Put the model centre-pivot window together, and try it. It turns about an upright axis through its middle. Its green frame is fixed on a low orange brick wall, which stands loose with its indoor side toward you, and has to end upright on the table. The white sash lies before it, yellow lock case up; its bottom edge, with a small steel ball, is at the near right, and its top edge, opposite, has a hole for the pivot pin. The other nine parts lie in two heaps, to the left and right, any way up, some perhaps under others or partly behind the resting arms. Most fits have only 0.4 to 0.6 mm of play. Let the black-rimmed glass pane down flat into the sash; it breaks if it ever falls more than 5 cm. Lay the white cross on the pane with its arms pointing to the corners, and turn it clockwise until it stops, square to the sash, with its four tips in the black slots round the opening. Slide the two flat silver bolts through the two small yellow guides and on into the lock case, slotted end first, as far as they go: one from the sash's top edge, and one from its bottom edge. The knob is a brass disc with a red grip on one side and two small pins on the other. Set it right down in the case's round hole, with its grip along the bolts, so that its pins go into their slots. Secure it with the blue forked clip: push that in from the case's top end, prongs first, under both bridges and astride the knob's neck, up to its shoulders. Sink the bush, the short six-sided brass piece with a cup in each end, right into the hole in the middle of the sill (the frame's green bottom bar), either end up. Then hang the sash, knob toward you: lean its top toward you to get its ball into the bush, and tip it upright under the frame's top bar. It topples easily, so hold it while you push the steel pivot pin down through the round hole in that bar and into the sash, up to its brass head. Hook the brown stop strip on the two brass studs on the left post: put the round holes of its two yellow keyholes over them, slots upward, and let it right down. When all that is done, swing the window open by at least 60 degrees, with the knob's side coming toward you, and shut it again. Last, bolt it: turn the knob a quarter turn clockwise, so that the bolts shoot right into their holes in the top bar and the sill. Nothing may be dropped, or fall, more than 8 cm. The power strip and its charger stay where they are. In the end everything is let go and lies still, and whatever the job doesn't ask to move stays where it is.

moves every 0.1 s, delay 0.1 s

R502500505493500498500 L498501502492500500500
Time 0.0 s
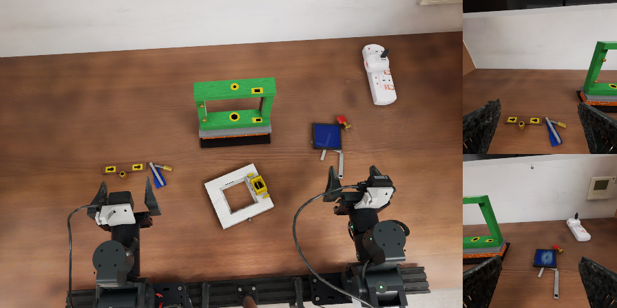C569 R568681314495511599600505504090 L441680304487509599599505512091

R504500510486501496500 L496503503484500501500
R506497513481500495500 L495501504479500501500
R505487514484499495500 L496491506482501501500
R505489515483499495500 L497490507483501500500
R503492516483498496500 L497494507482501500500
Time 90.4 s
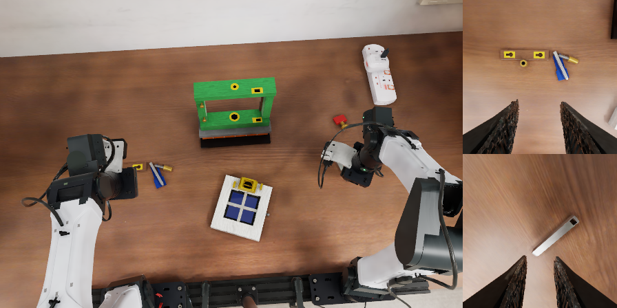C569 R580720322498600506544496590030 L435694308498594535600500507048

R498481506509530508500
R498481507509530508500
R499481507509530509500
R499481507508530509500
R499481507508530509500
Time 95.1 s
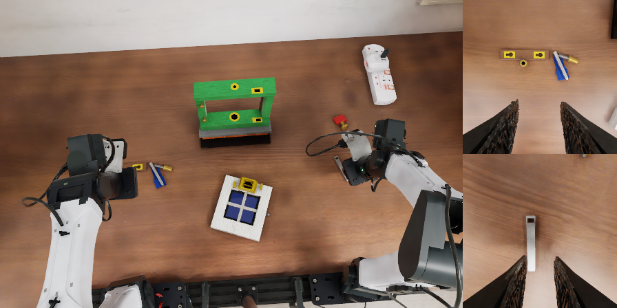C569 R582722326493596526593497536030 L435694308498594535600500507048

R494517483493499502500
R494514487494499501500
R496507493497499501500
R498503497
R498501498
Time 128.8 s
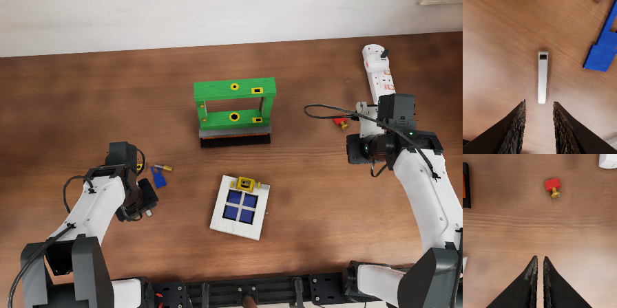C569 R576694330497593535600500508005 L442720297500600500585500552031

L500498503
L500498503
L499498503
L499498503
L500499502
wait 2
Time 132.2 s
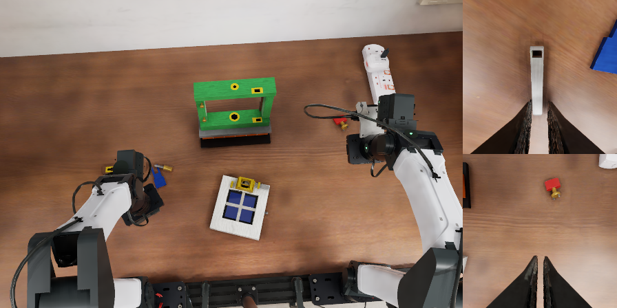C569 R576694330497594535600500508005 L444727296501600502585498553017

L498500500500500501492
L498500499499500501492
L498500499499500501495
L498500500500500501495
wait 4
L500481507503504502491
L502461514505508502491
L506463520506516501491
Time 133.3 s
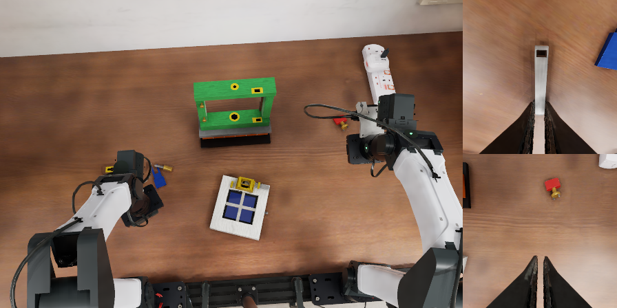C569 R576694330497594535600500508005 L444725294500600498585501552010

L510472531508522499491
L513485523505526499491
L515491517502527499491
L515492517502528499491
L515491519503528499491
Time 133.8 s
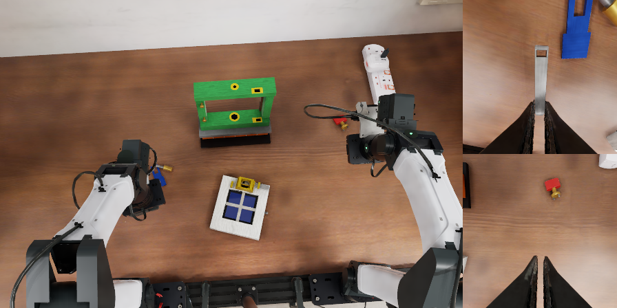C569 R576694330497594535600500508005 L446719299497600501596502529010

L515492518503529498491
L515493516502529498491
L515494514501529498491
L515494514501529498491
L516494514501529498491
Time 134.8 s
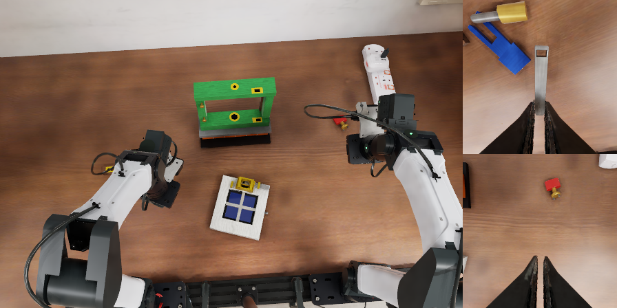C569 R576694330497594535600500508005 L453720303495600498592504462010

L517492518502529497491
L517492518502529497491
L517492517501529497491
L518491517501530497491
L518491518501530497491
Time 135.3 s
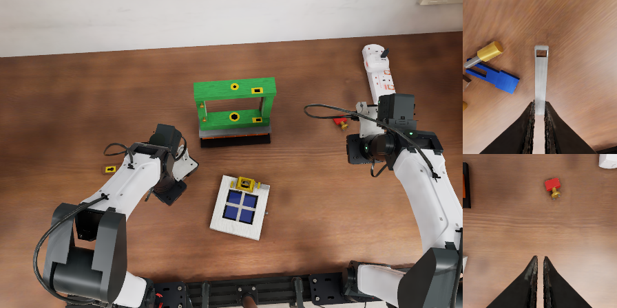C569 R576694330497594535600500508005 L457719307494600498574503433010

L518492517501530497491
L518492517501529497491
L518492516501529497491
L519492517501529496491
L519492517500529496491
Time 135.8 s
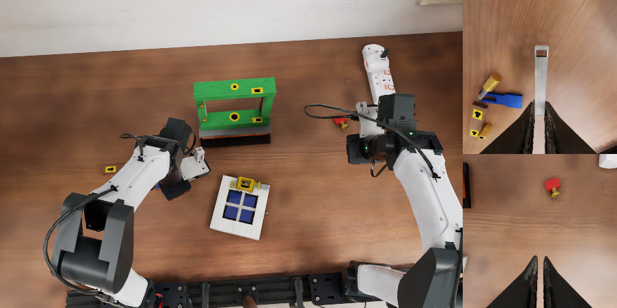C569 R576694330497594535600500508005 L460719310492600498550503413010

L519492516500529496491
L519492516500530496491
L520492516501530496491
L520492516500530497491
L520493515500530497491
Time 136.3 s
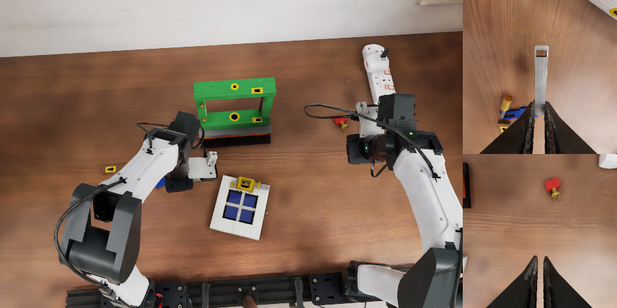C569 R576694330497594535600500508005 L464718315491600499514500401010

L520493515500529496491
L522494513500524496491
L524495511501519496491
L524496509501515496491
L521496507501511495491
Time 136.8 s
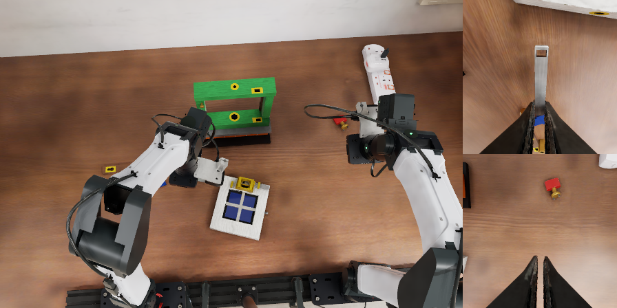C569 R576694330497594535600500508005 L469718317490599500486498401010

L518496508502508495491
L518496507502505495491
L519497506501503495491
L519497506501502495491
L519497507502501495491
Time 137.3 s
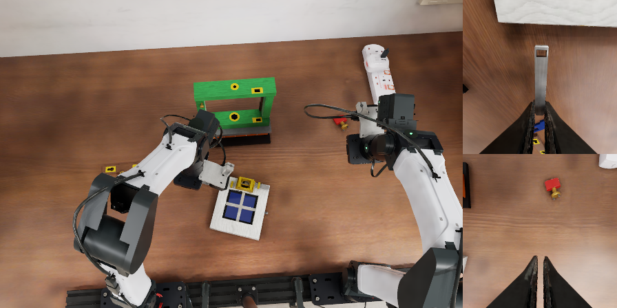C569 R576694330497594535600500508005 L472719317489599499478497403010

L517495507502500494491
L515494508502500494491
L513494508502499494491
L513494508502500494491
L513494508502500494491
L513494508502500494491
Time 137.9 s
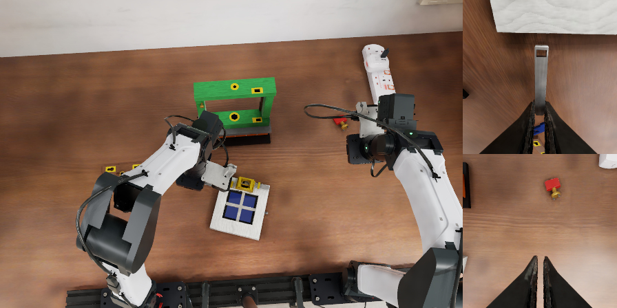C569 R576694330497594535600500508005 L474719317489599499476497403010

L512496506502500495491
L509498503501500496491
L506499501
L503499501
hold
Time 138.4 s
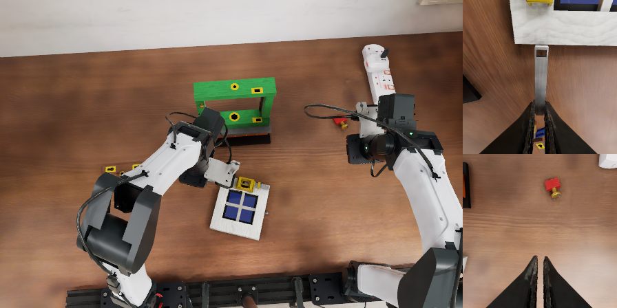C569 R576694330497594535600500508005 L476718318493600501476499403010

hold
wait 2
L503501499
L506501499
L506502499
L506502499
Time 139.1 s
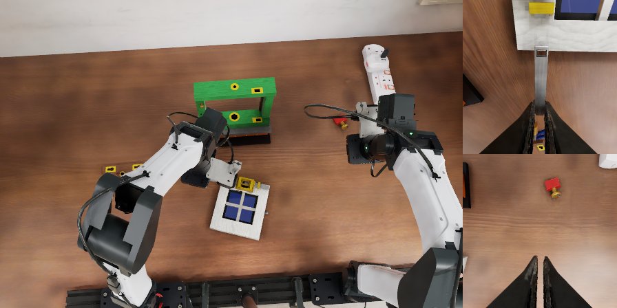C569 R576694330497594535600500508005 L478718318494600501476500403010

L506503499
L506502499
L506502499
L505502499
L504502499
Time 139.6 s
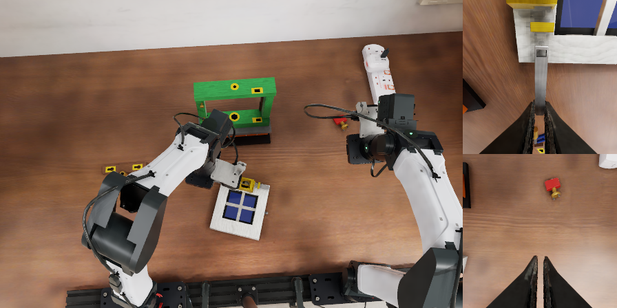C569 R576694330497594535600500508005 L481719318494600501476500403010

L502501499
L500501500
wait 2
L501502500
L502502499
L502502499
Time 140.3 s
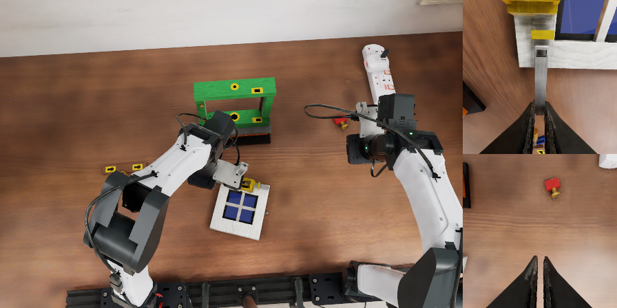C569 R576694330497594535600500508005 L482719318494600501476500403010

hold
hold
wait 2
L501501500499499500491
L503501499
L504501498
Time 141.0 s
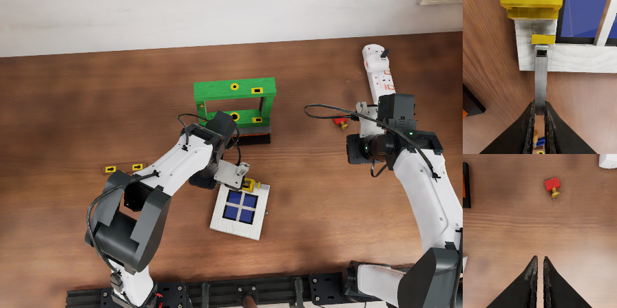C569 R576694330497594535600500508005 L482720318494600501477500403010

L505501497
L506501497499500498491
L509501497
L511502496498501497491
L513502495498501496491
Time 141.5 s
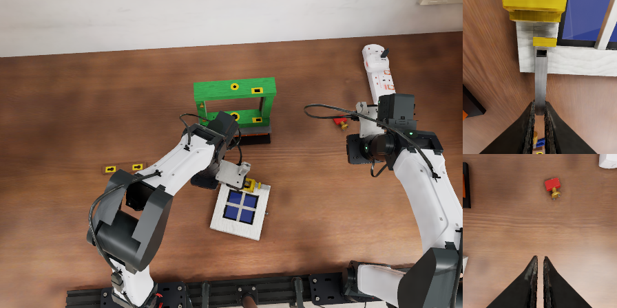C569 R576694330497594535600500508005 L483720318493600501478500403010

L513502495498501496491
L515502494498501496491
L512502495498501496491
L507501497
L505501497
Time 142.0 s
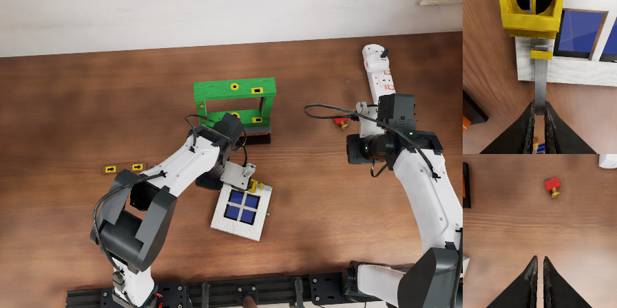C569 R576694330497594535600500508005 L487720317496600501476500403010

L504501497
L504501497
L504501497
L504501497
L503501498
L502500498
hold
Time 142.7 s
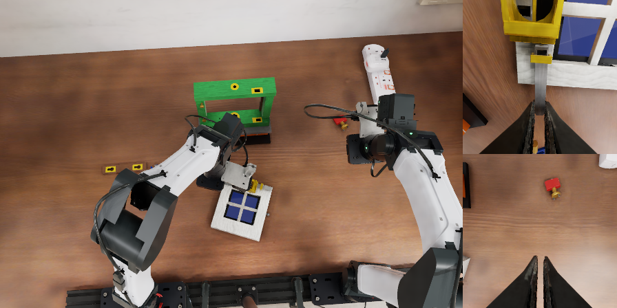C569 R576694330497594535600500508005 L488721317498600500476499403010

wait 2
L498499502500502502491
L496498504500505503491
L499498504500505502491
L501499503501504501491
L502499502
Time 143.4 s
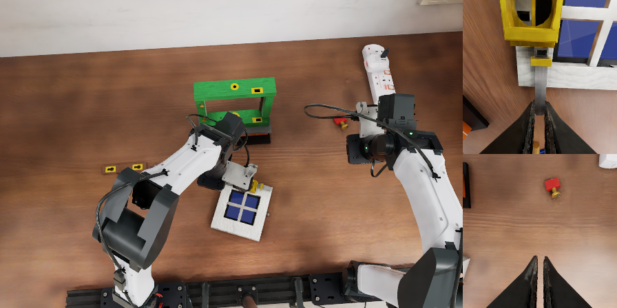C569 R576694330497594535600500508005 L488721317498600499474498403010

L504499501
L505499501
L504499502
L501499503
L500499503
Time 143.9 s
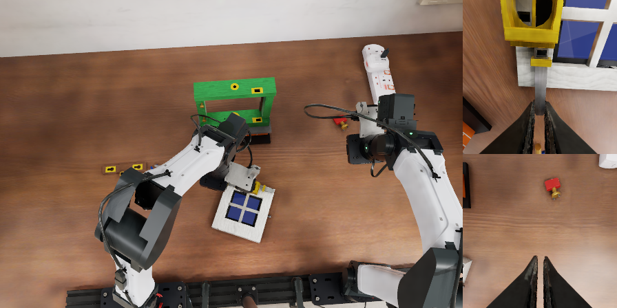C569 R576694330497594535600500508005 L490721316498600499472499404010

L499499503
L499499503
L499499503
L499499503
L499499503
L499499502
L499499502
L498499502
L498499502
L498499502
L492494505502501501491
L485489508503501502491
L483487509503503503491
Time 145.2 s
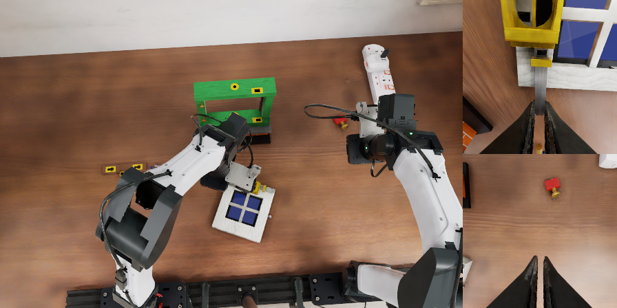C569 R576694330497594535600500508005 L490721317497600499471499404010

L480487510503503503491
L476486511504502503491
L474486510503501502491
L473485510503501502491
L474485510504500501491
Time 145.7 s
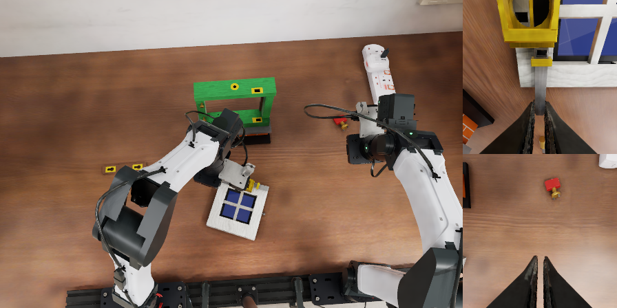C569 R576694330497594535600500508005 L486720318496600499468498405010

L481486508504500501491
L488490503503500501491
L494493500
L496496498501500501491
L496496498
L499497498
L502497498
L504498498502500500491
L504498498
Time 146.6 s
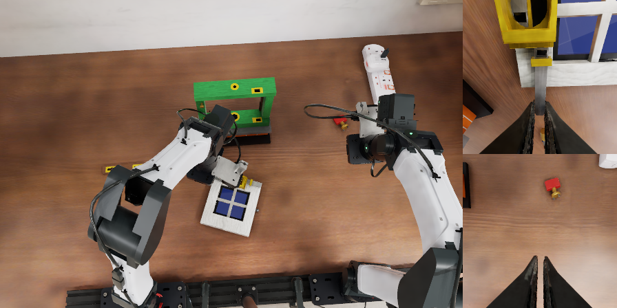C569 R576694330497594535600500508005 L482719320493600500468498405010

L502498497
L502498497
L502498497
L502498497
L502498497
L502498497
L501498497
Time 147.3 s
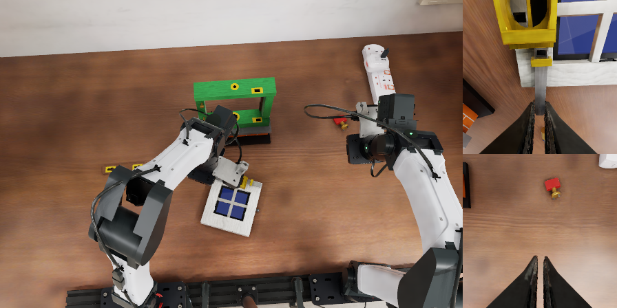C569 R576694330497594535600500508005 L482719320492600501467498406010

L500498497
L499499497
L498499497
L498499498
L499499498
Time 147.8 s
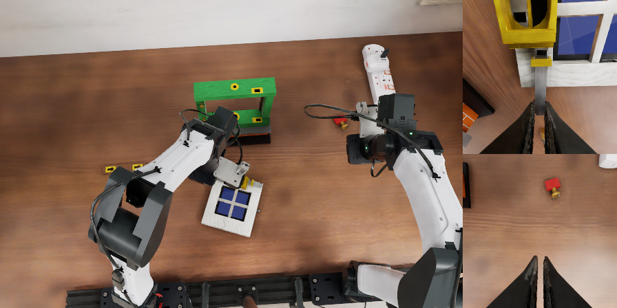C569 R576694330497594535600500508005 L482719320493600501468499405010

hold
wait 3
L495499501500499500491
L491497501499498501491
L489497501500497501491
L487497503500497502491
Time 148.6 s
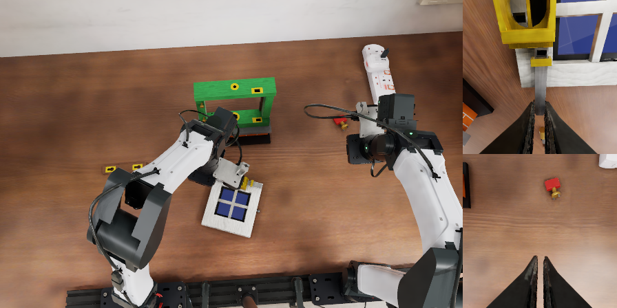C569 R576694330497594535600500508005 L482718319493600501468499405010

L485496504500496502491
L484496505501496503491
L486496506501497502491
L487496505502497503491
L486497504501497504491
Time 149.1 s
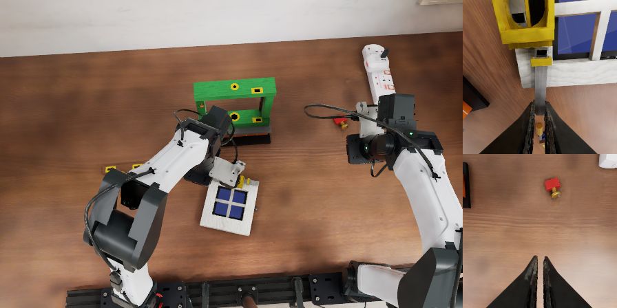C569 R576694330497594535600500508005 L479718319492600500470498405010

L490498503501498504491
L494499503501498503491
L495499503501498503491
L495499503501498503491
L495499503501498503491
L495499503501498503491
L495499503501498503491
L496500503
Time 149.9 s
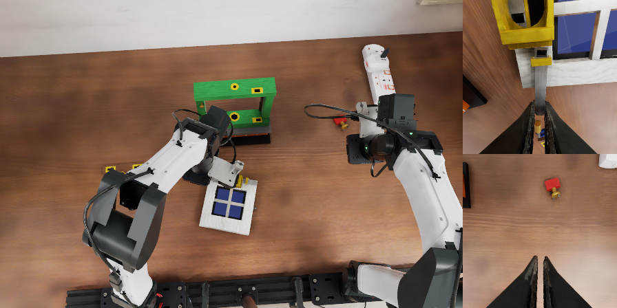C569 R576694330497594535600500508005 L478718319491600500472497404010

L497500504
L498500503
L499500503
L500500503
L500500503
L500500503
L500500502
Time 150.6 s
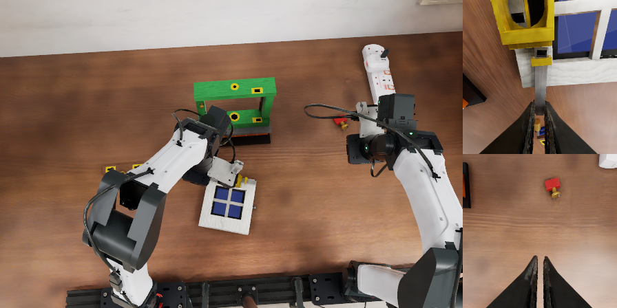C569 R576694330497594535600500508005 L478717319489599500473497404010

hold
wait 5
L499503501500499498491
L498504501500498497491
L497505499500497496491
L499506497499497496491
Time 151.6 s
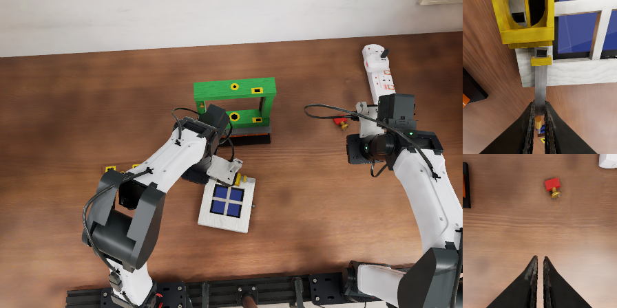C569 R576694330497594535600500508005 L477717320489599501474498404010

L499507493498497495491
L499509491497497495491
L498510489497497495491
L499509488497497495491
L499509488497497495491
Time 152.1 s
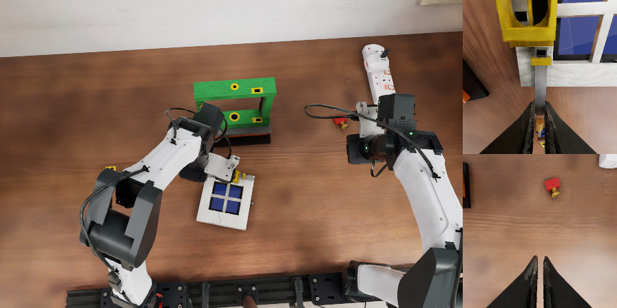C569 R576694330497594535600500508005 L476718322493600502478500403010

L499508488497496495491
L500507488498497496491
L501505489498498497491
L501504489498499497491
L501503489498499498491
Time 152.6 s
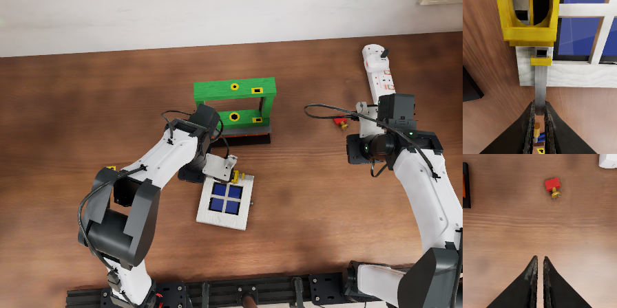C569 R576694330497594535600500508005 L475720321496600501481500402010

L501503489
L502502491
L502501493
L502500495
L502500496
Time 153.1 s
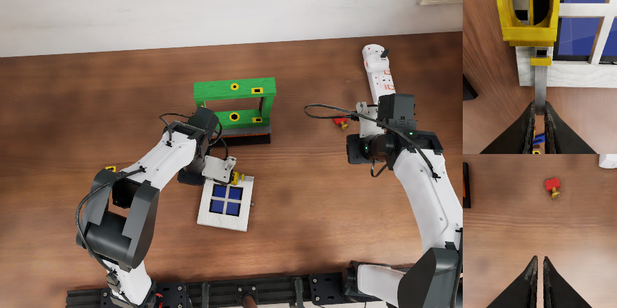C569 R576694330497594535600500508005 L475721320497600500483500401010

L501500498
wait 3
L504500499500502499491
L506500498
L506500498
L507500498
L507500498
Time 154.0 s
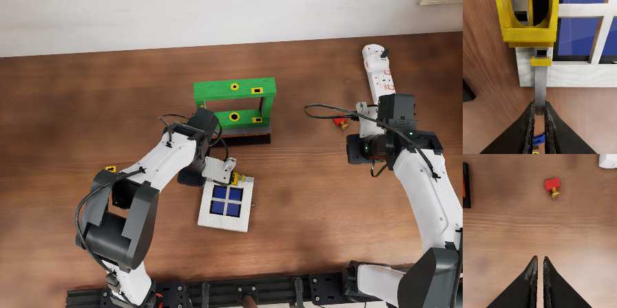C569 R576694330497594535600500508005 L476721319498600500483499401010

L508500498
L507500499
L506500500
L504500500
L504500501
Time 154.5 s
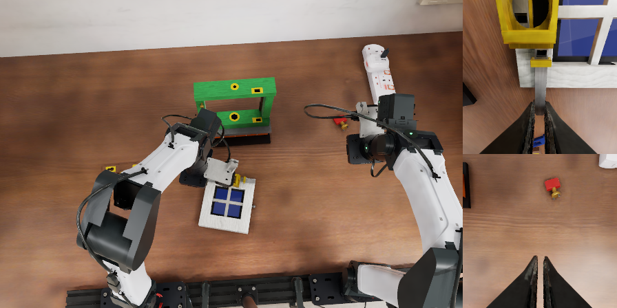C569 R576694330497594535600500508005 L477721318498600500481499402010

L504500501
L504500501
L503500501
L503500501
L502500501
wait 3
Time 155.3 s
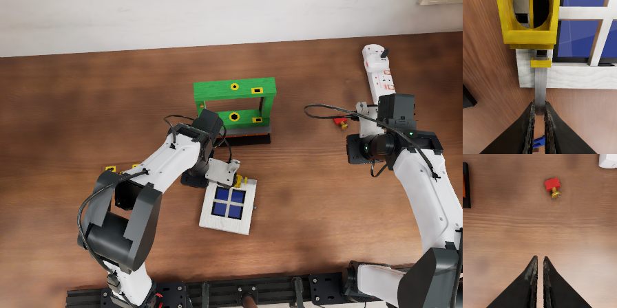C569 R576694330497594535600500508005 L478721318498600500481499402010

hold
L500500502
hold
L500500502
L500500502
hold
L500499502501500500515
L500500502501500500515
L499500501501500500512
L498500501
L498500501
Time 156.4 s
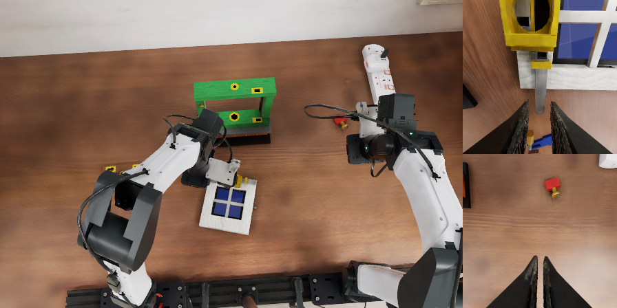C569 R576694330497594535600500508005 L478721318499600500481500402024

L498500501
L490501501499500493500
L483503502497500486500
L478504499495500480500
L478505494494502478500
L489503492496504483500
L497501491498505489500
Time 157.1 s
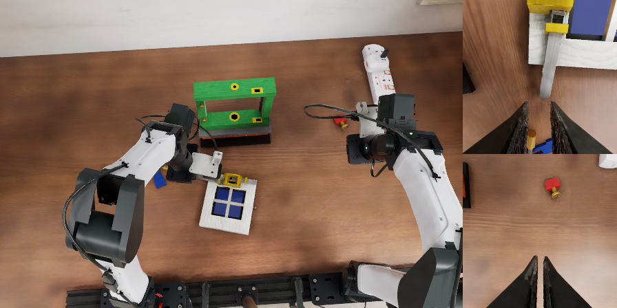C569 R576694330497594535600500508005 L471722321516599498486500401024

L501501491498504493492
L499501491498502496492
L497501492498501498487
L497501492498501498490
L497502492
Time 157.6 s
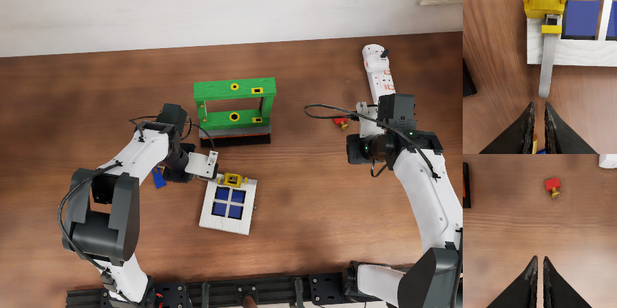C569 R576694330497594535600500508005 L472722321523597497482501402008

L497502492
L497501493
L498500496
L504498498
L509498497
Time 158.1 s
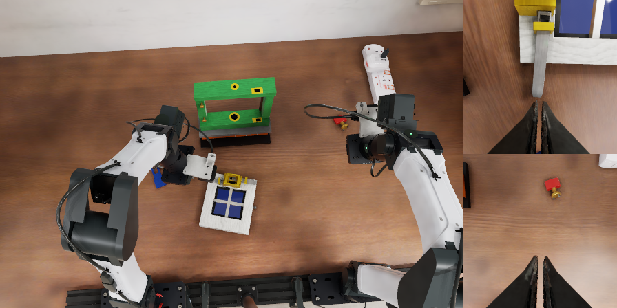C569 R576694330497594535600500508005 L471723319524597495482500402004

L514498497
L517498496
L520499496
L520499497
L518499497
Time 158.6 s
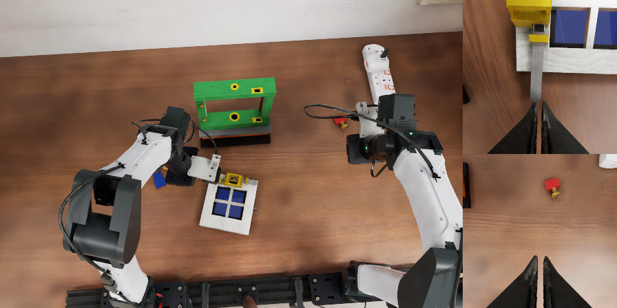C569 R576694330497594535600500508005 L475722318524597495481500402004

L515499497
L513499498
L514499498
L511499499
L511499499
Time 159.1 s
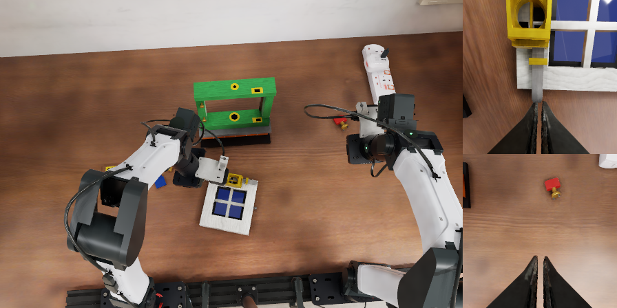C569 R576694330497594535600500508005 L479722317524597495481499402004

L512499499
L511499499
L508499500
L505499501
L505499501
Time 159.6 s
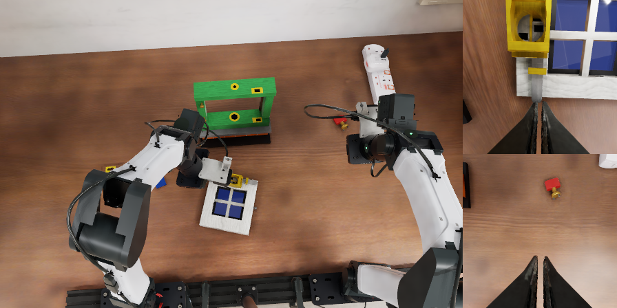C569 R576694330497594535600500508005 L481722317524597495481499402004

L505500501
L505500501
L504499500
L503500500
hold
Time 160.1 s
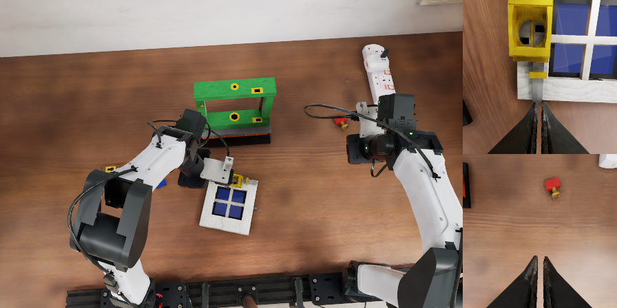C569 R576694330497594535600500508005 L482722317524597495482499402004

hold
hold
R499507513494496499540 L494488502
R499514526489492498540 L488476504502500500500
R499513528490492497527 L487474506503500500500
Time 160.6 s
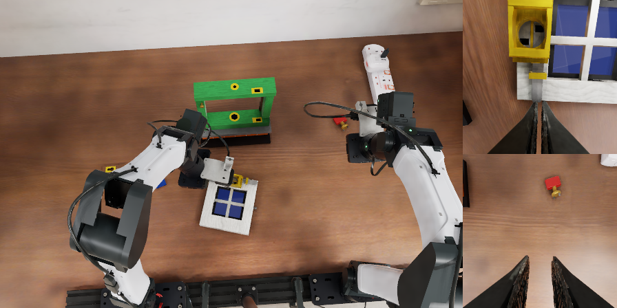C569 R576695330497594533600500508024 L482722317524597495482499402004

R501512531491491497508 L485480508505494500500
R501509534491490496500 L480490503502488502500
R501511538490489496500 L478497495499485503500
R501515537489488495500 L476500492498482503500
R502515540489488495500 L476499494498480503500
